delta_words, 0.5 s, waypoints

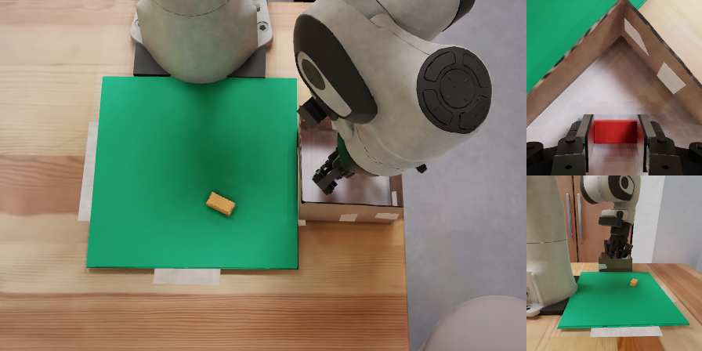R 95 876 336, -18 97 19, 72 0 70, 28. Camera 896, 0 94 34, 100 0 0

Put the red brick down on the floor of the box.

R up 3 tipaway 0 open 16
